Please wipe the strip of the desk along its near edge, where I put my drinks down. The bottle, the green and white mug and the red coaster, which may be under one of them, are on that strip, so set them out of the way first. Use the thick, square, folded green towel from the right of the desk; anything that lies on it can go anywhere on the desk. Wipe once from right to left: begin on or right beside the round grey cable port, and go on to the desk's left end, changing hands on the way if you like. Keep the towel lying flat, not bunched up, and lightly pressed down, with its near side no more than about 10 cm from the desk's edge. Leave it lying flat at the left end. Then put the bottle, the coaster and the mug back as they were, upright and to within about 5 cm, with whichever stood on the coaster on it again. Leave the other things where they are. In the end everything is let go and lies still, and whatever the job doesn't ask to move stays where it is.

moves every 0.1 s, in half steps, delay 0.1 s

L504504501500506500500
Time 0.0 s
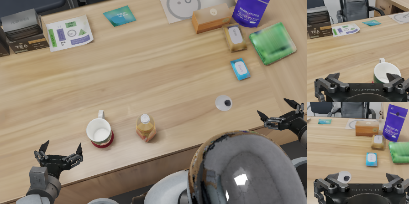C570 R601777348464560572591504542102e621735204 L433777316506561579600501491102e459726172

L510510502500512500500
L519524505498526501500
L530534506496538501500e398466519
L531542508493546502500e378462535
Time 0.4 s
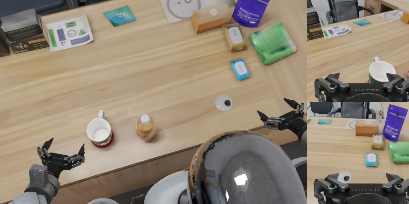C570 R601777348464560572591504542102e621735204 L437779318517561578597502478102e451724174

L535548507491550502500
L531546508493546502500
L525540508495542503500
L517530504496528501500
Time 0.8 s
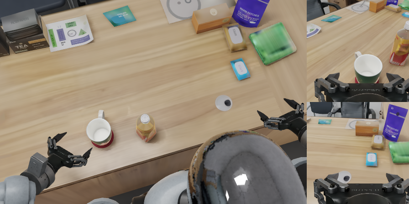C570 R601777348464560572591504542102e621735204 L444786319538564567586502449102e430719182

L509520504498518501500
L506510500498508500500
hold
hold
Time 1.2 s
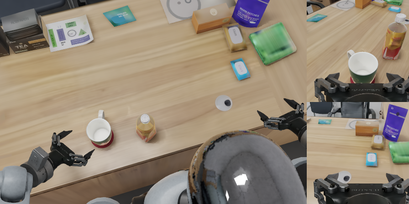C570 R601777348464560572591504542102e621735204 L447790320547565559577502437102e421718189

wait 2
L507514506
L514526512
L526546527
L535560542
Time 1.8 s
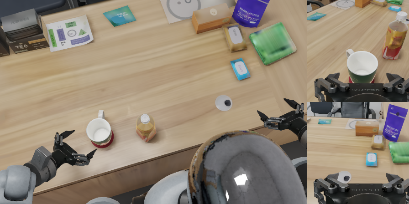C570 R601777348464560572591504542102e621735204 L448793321547565559578501437102e421720190

L540560545
L537554542
L526538534
L518530525
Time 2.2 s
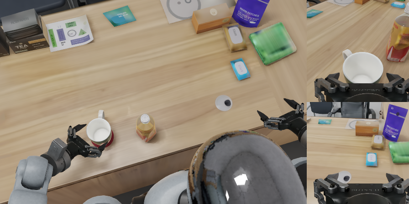C570 R601777348464560572591504542102e621735204 L456805331547565559577501437102e418728199

L509516515502500500462
L503506503502500500462
L498500500500500500471
L498502500500500500481
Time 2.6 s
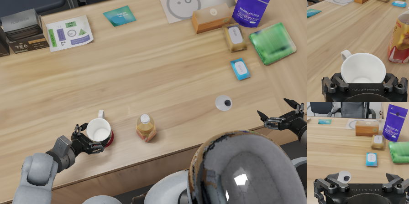C570 R601777348464560572591504542102e621735204 L458807333548565559577501437084e418731202

L498502500500500500481
L498500500500500502481
hold
hold
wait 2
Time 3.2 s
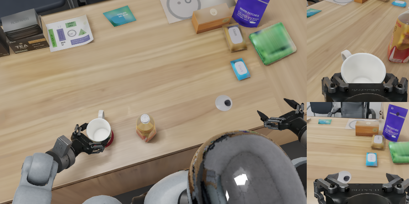C570 R601777348464560572591504542102e621735204 L458807333547565559577501437084e418730202

L500486502
L499470504
L491452541
L486442577
L472458617
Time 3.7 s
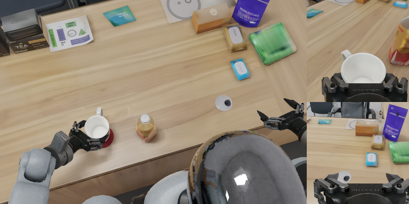C570 R601777348464560572591504542102e621735204 L456802337547566558577501437084e416731206

L466482632
L460496638
L457496642
L466514617
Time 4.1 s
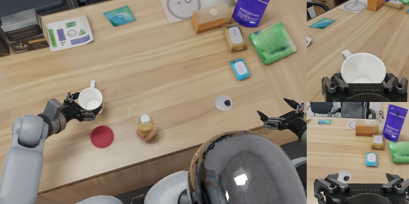C570 R601777348464560572591504542102e621735204 L450799363547566559577502436084e411738228

L474532594
L488542546
L497534518e505506522
L501522502e499500506
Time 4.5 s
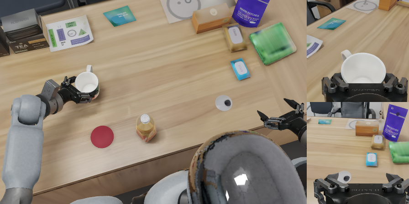C570 R601777348464560572591504542102e621735204 L445806377547566559577502437084e413743244

L503510505
L500500506502500499518
L503498505500500498518
L505498503500500498516
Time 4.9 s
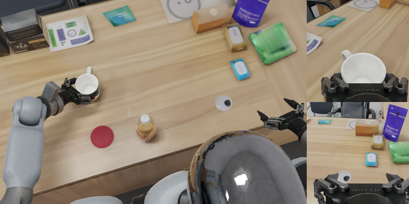C570 R601777348464560572591504542102e621735204 L445808378547566559577502437091e413743244

L506498501500500498505
L506498501
L504498501
L504498501
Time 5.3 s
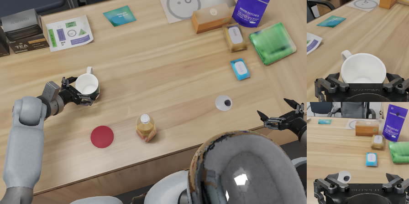C570 R601777348464560572591504542102e621735204 L445808378547565559577501437101e413743244

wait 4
L494490492
L487482484
L468462463
L456444445
L471426429501508502500
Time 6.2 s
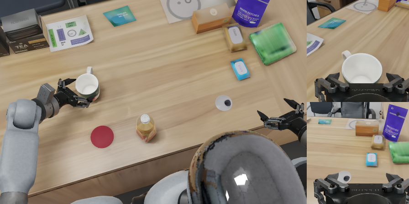C570 R601777348464560572591504542102e621735204 L441802373548565559578501437101e410739239

L496418418502514500500
L550430420502524499500
L587444425503532497500
L613460424503534495500
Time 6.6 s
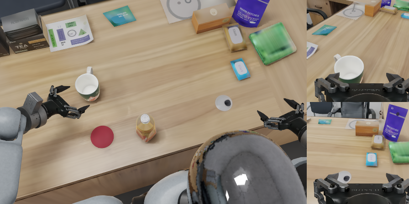C570 R601777348464560572591504542102e621735204 L444788358555564554569501428101e404727228

L608470425503532497500
L611478421503534497500
L611480423503534497500
L598488430503530497500
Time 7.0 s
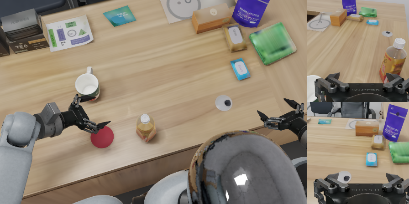C570 R601777348464560572591504542102e621735204 L463782344567561543553501415101e403723224

L591492437503528497500
L561498454500518498500
L540498471500512498500
L518502486
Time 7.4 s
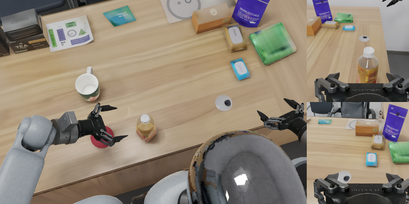C570 R601777348464560572591504542102e621735204 L481780332575558531537501407101e403723223

L505502495
hold
hold
L509512498
L517522498
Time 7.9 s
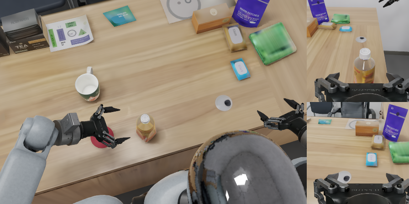C570 R601777348464560572591504542102e621735204 L483781331576558529535502406101e403724223

L542540505500500502490
L557550512500500502490
L564548516500500500492
L557544521
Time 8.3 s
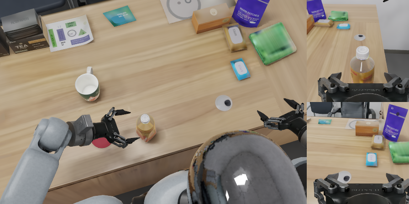C570 R601777348464560572591504542102e621735204 L492789332575559529535502406093e407731226

L541532517
L528524511
L510512509500498500460
L503504503498500500460
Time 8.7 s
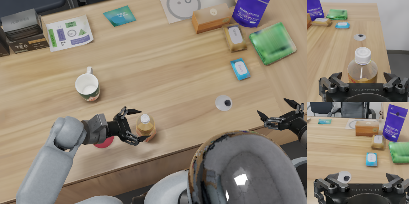C570 R601777348464560572591504542102e621735204 L500795335576559529535502406087e411738229

L498502501500500500463
L500502502500500500482
L500502500500498500482
L500502500500498500482
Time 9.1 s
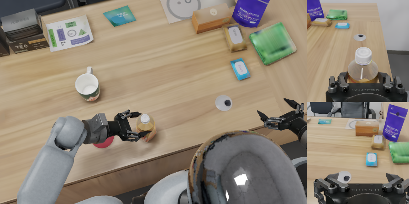C570 R601777348464560572591504542102e621735204 L500795335576558529535502406064e411739230

hold
hold
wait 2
L500484502
L499468504
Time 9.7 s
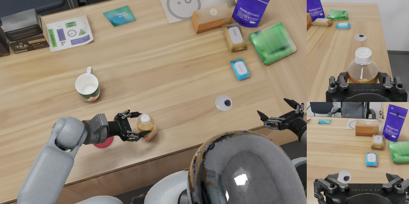C570 R601777348464560572591504542102e621735204 L500795335575559530536502407064e411739230

L495452544
L493444585
L488462627
L486486641
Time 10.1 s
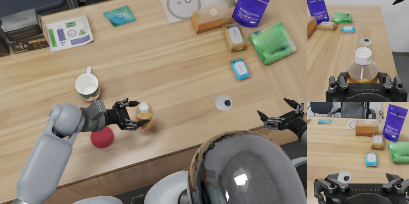C570 R601777348464560572591504542102e621735204 L499788343575559529535501407064e411740236

L482498650
L478498651
L480510633
L483522615
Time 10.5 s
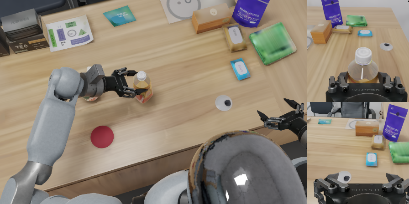C570 R601777348464560572591504542102e621735204 L496787374576558530535502406064e418746264

L488536563
L492538525
L495530503
L502514500
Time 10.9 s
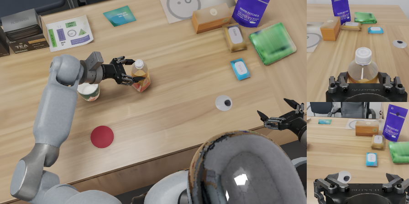C570 R601777348464560572591504542102e621735204 L494793385575559530536502407064e423747275

L501500502500500500528
L501498502500500500528
L501498502500502500523
L501498502500502500507
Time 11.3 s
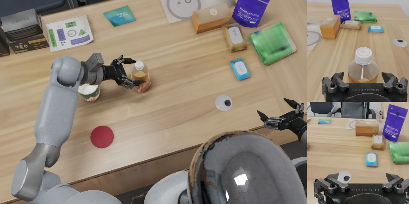C570 R601777348464560572591504542102e621735204 L494795385575559530536501407084e424747275

L500496502
hold
hold
hold
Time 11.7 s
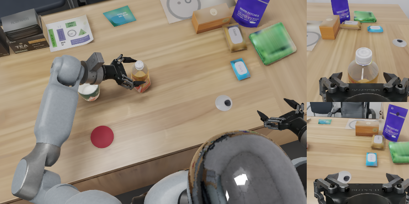C570 R601777348464560572591504542102e621735204 L495795385575559529535501406090e424747275

hold
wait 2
L486492497
L473482491
L443456479
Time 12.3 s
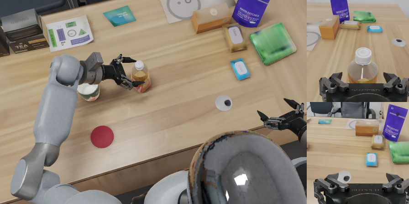C570 R601777348464560572591504542102e621735204 L493794385575559529535501406090e422746274

L421438469
L408444441499492504511
L413458414499488506511
L428496385495486511508
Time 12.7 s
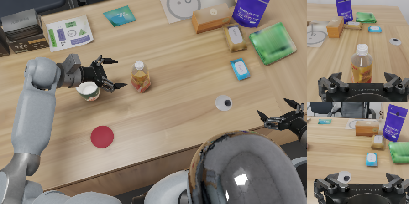C570 R601777348464560572591504542102e621735204 L476784376573560531539501408096e413739263

L438518379495484513500
L448542373493484513500
L446552379493482513500
L448560379493482513500
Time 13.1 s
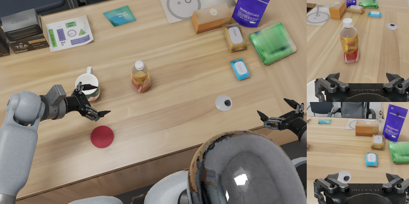C570 R601777348464560572591504542102e621735204 L463787355565567537549501413101e403730239

L448562381491482512500
L452560391491482512500e498426411
L455558402493484511500e515452417
L471542429496490507500
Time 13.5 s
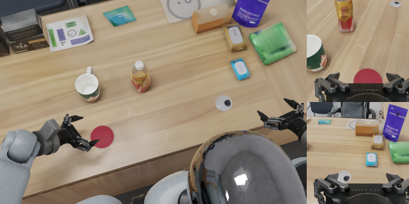C570 R601777348464560572591504542102e621735204 L450801330551575541561501421101e401713216

L480528456497492503500
L491508485
L497502495
hold
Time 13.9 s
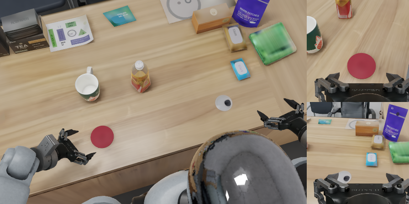C570 R601777348464560572591504542102e621735204 L447806322548577542565501424101e404711208

hold
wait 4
L509512506
L517524515
L530548526
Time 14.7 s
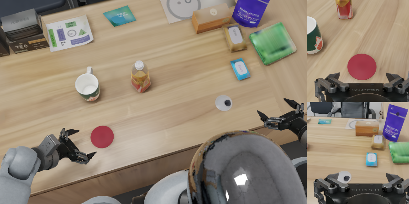C570 R601777348464560572591504542102e621735204 L448808323548577542565502424101e404713210

L540566539
L537562532
L527550525
L511534515
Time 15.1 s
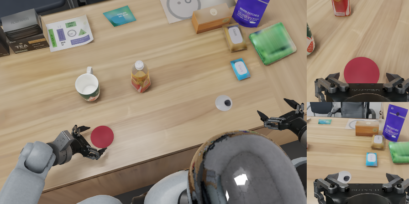C570 R601777348464560572591504542102e621735204 L455819329548577542565502424101e404721217

L502524507
L497516503
L500512502
L500508500
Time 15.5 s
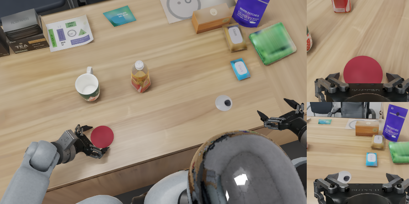C570 R601777348464560572591504542102e621735204 L456823331547577542565502424101e406726218

hold
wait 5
L500502500
L500506500
L500504500
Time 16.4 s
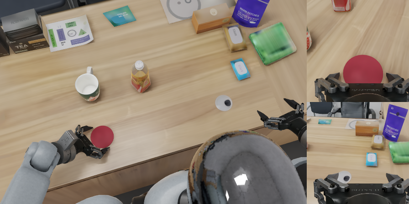C570 R601777348464560572591504542102e621735204 L456824331547577542565501424101e406726218

hold
L499502498500500500473
L499502498500500500473
L497506497498500501479
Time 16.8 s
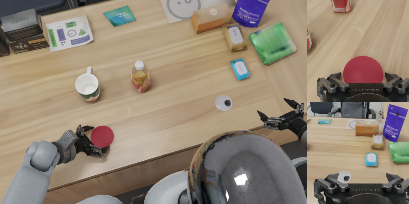C570 R601777348464560572591504542102e621735204 L457824331548577543565502424091e407727219

L495510497497500503488
L495508495498498501488
L493508494498498501488
L493508494
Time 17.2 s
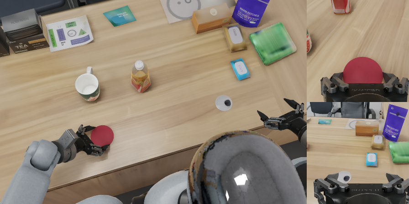C570 R601777348464560572591504542102e621735204 L457823332548577542564502424087e407727219

L495508495
L495508495
L495508495
L495508495
L495508495
L495508495
L495508495
L495508495
L495508495
L495508495
L495508495
L495508495
L493494494
L493480494
L471456515
L455438538
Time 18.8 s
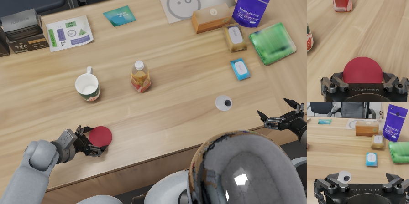C570 R601777348464560572591504542102e621735204 L455821331547578541565501424087e405725219

L417456565
L399484579
L384502584
L384502584
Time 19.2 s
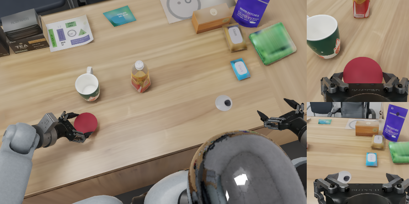C570 R601777348464560572591504542102e621735204 L440815344548578541564501423087e403725228

L384500582
L384500584
L402516568
L423534552
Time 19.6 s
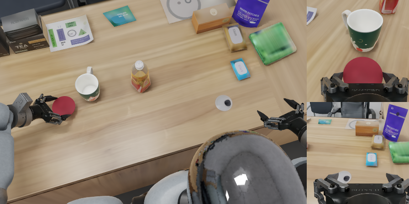C570 R601777348464560572591504542102e621735204 L421815358548578541564502423087e404731243

L459542523
L486536507
L497524497
L501514502
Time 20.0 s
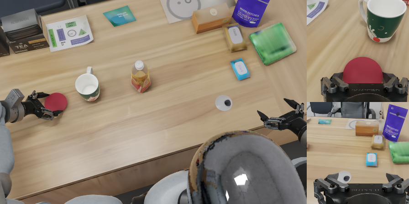C570 R601777348464560572591504542102e621735204 L411822364547578542565501424087e407735254

L499504504502500500516
L501500502502500500516
L502500499500502500513
hold
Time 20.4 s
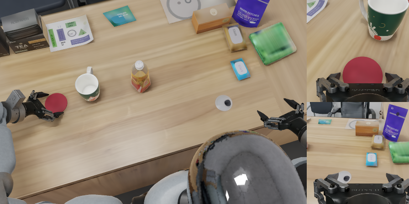C570 R601777348464560572591504542102e621735204 L411824365547578542565502424097e408736255

L502496500
L504496501
L504496501
hold
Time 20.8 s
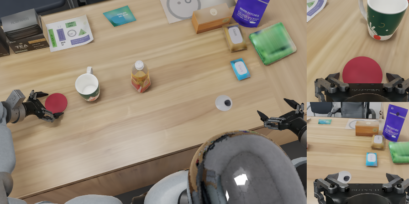C570 R601777348464560572591504542102e621735204 L411824365547578542565502424101e408736255

hold
hold
hold
R505504512498502500463 L496484499
R510510525498504500463 L495468497
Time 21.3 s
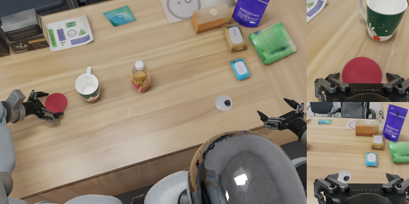C570 R602778349465560572591504542098e622735205 L411823365547578542565501424101e407735254

R522520557496508499472e552526557 L506438485500498500464
R532532583492510498490e567538585 L523418473500498500464
R538538603489512495500 L572434461499496504472
R542540616489514495500 L616462449499494504491
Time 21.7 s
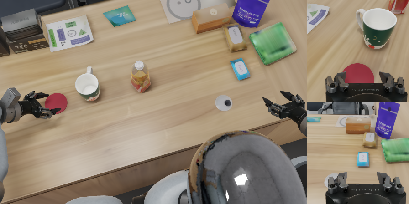C570 R607782361470563571594505535066e632739217 L413811361545578543568501426070e403730246

R545550615487512493500 L648480437498498501500
R551552616487514495500e603460653 L642476437497496503500
R550550618487514495500e578466654 L639470441497494503500
R554548619486514490500 L643472440498496501500
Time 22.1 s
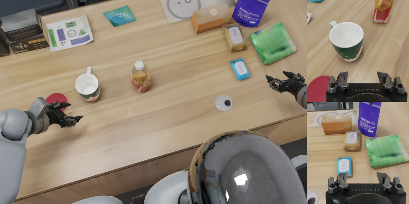C570 R614790382478569569597506525065e654734242 L434807351541580544572501430065e402725231

R554546621487516493500 L641472441498494501500
R553544623489516495500 L642472439498494501500
R552540612489516495500e505478631 L632472445500494502500e455418522
R548536601489514495500e496476619 L616480443497496503500e445408552
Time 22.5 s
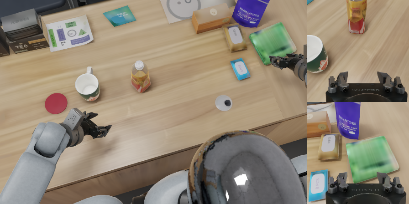C570 R625800408489576564599504513065e660732273 L464801339537581545577501436065e403723223

R537522572493510494500 L581488457
R525516546497506497500 L555490471500502502500
R510510519 L521496489e491486520
R505504505e503490511 L508498494e492486515
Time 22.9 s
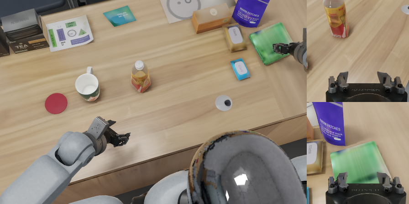C570 R631804421494579561600502507065e658730288 L478799332535582545578501438065e397713230

Re505490505
hold
hold
hold
